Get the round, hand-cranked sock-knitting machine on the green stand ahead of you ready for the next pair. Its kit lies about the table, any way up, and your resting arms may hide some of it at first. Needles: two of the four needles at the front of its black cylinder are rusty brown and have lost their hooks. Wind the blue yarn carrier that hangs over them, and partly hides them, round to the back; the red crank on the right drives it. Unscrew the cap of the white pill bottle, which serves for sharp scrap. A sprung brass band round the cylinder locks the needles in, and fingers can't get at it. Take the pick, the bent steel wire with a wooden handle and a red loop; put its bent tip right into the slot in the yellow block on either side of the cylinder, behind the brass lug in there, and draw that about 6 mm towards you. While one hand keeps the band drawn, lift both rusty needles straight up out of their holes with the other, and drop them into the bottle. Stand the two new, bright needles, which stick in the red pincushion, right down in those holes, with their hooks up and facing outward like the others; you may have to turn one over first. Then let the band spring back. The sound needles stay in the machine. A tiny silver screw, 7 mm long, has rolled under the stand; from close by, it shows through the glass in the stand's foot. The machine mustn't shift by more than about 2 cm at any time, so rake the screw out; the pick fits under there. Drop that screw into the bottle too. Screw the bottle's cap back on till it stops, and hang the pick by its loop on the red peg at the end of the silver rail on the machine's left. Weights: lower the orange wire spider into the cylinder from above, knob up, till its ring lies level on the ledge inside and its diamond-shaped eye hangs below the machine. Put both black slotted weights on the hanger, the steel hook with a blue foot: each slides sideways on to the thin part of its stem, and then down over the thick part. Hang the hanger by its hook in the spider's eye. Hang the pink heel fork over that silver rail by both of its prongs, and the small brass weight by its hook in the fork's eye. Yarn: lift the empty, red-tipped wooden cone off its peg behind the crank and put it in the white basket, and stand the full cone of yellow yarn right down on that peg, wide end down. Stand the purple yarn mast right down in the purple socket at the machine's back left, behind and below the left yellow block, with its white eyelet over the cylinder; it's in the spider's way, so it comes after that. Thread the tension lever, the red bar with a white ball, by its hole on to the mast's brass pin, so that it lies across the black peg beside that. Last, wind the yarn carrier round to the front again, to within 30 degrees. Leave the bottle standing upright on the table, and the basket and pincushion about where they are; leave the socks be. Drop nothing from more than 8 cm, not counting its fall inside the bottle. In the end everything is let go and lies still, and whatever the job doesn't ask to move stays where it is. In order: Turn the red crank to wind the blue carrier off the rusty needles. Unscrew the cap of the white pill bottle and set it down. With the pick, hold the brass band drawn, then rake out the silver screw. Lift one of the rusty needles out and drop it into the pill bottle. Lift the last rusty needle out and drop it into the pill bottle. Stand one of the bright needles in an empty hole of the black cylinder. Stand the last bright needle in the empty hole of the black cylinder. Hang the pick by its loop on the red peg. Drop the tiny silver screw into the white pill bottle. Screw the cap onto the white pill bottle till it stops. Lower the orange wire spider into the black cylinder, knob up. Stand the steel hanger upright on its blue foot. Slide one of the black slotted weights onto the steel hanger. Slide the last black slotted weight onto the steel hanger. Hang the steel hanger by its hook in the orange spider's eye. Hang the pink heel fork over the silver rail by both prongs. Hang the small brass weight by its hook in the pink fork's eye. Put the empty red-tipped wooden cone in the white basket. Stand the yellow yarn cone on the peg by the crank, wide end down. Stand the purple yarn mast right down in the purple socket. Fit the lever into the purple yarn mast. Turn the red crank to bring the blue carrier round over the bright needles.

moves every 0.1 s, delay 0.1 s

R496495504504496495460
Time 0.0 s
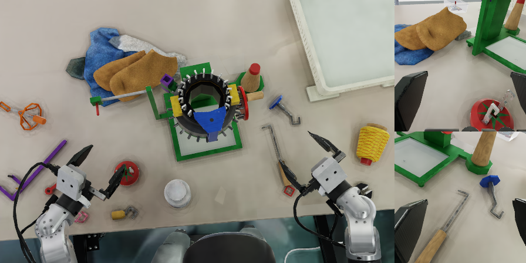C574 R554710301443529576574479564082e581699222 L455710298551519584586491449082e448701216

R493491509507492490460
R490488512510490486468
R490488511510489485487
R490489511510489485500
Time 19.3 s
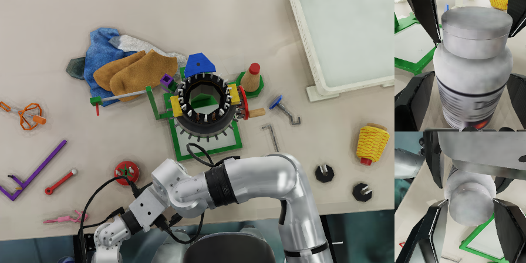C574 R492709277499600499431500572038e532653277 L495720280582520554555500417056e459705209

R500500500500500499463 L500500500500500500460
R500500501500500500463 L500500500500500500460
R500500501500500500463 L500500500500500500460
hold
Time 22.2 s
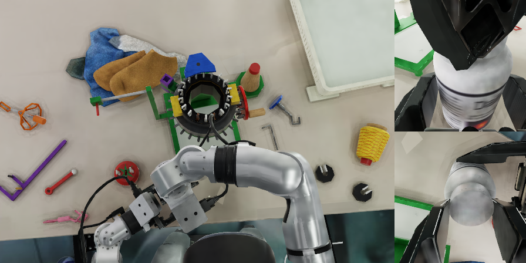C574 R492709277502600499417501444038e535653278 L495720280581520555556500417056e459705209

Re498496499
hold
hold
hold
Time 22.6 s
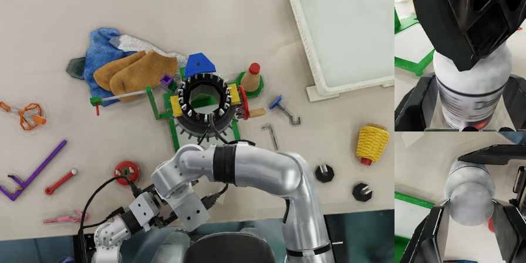C574 R492709277501600500418501442038e534652278 L495720280581520555556500417056e459705209

R500498499
R500496499
R500494499
R500492500
R500493500
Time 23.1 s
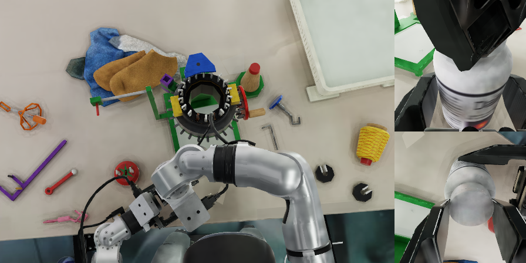C574 R492708277502600500418501442038e535652278 L495720280581520554556500417056e459705209

R500495500
R500496500
R500496500
R499496500
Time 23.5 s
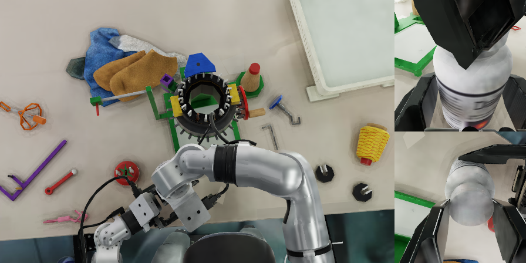C574 R492708277501600500418501442038e535652277 L495720280582520554555500417056e459705209

R499497500
R499498500
hold
hold
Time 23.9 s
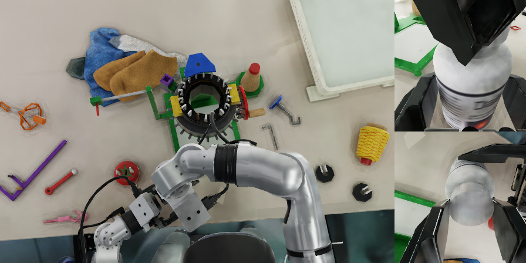C574 R492707277501600500418501443038e535650277 L495720280582520554555500417056e459705209

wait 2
R504486499500501499490
R509473498500502498490
R521483491500501497490
R528502479498500497490
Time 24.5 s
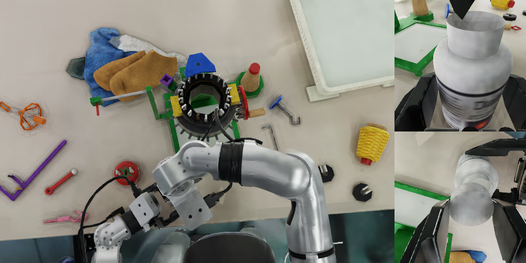C574 R496700278502600502416503446038e538647277 L495720280581520554556500417056e459705209

R525511479498499496490e517490498
R520523483499498498490e512498500
R517532486
R517534488499498501490
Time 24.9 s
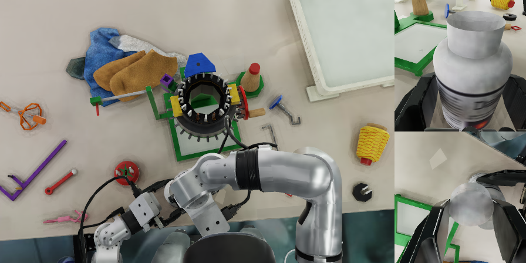C574 R504706272505600500416504446038e544646277 L495720280581520554556500417056e459705209

R514536490499498502490
R513537492500498502490
R511535494
R507523496500498501490
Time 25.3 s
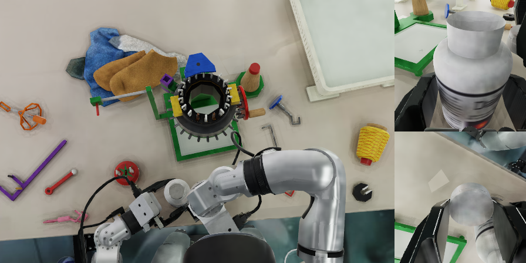C574 R508718270503600499416502446038e547651279 L495720280581520554556500417056e459705209

R505519497e503516504
R504519495
R503519496
R502516497
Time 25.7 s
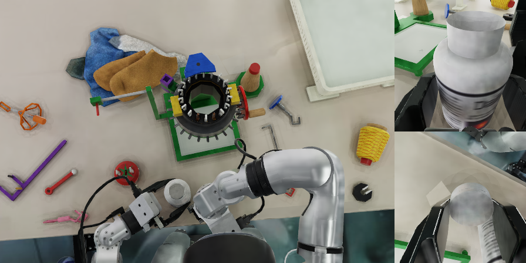C574 R510724270502600500416501446038e548656280 L495720280581520554556500417056e459705209

R501514496
R501513496
R501512496
R501512496
